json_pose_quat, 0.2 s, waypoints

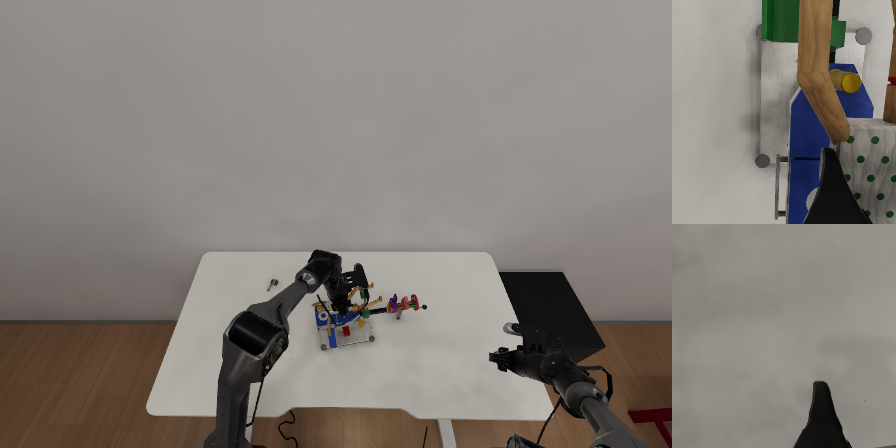R 220 -358 184, 41 0 -91, -16 -98 -7, 42. L 373 72 190, 0 -18 -98, -98 -21 4, 36. Camera -49 76 1019, 67 2 -75, 1 -100 -2
{"right": {"position": [0.220, -0.358, 0.184], "rotation": [0.018, -0.974, 0.088, -0.209], "gripper": 0.042}, "left": {"position": [0.373, 0.072, 0.190], "rotation": [0.070, 0.777, -0.623, 0.058], "gripper": 0.036}}

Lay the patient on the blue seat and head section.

{"right": {"gripper": 0.043}, "left": {"position": [0.374, 0.068, 0.187], "rotation": [0.065, 0.773, -0.627, 0.069], "gripper": 0.000}}
